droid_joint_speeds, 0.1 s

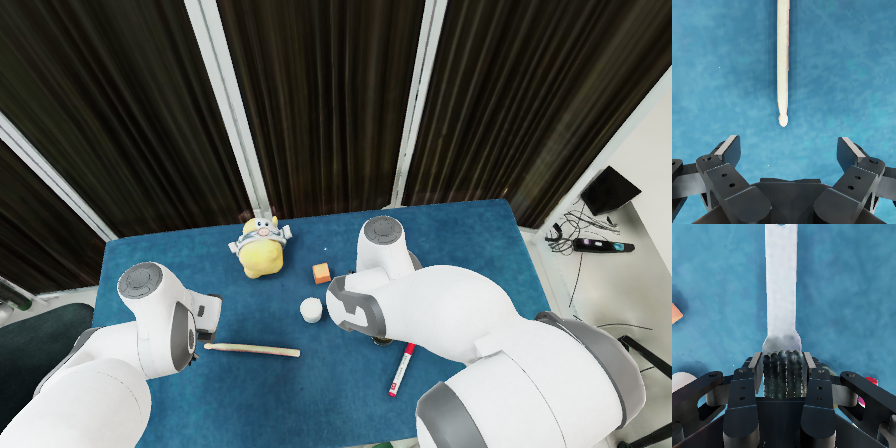R joints 48 8 -29 -146 8 152 -10, 430 -112 84, -2 -1 -100, -39 -92 2, 34. L joints 11 -16 -5 -164 -2 148 62, 348 293 133, 0 0 -100, -99 15 0, 85. Camera 66 -2 1110, 49 -3 -87, -7 -100 -1

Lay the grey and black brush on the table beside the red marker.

[-0.14, -0.26, -0.15, -0.33, -0.26, 0.12, -0.42, 1.00, 0.00, 0.00, 0.00, 0.00, 0.00, 0.00, 0.00, 0.00]
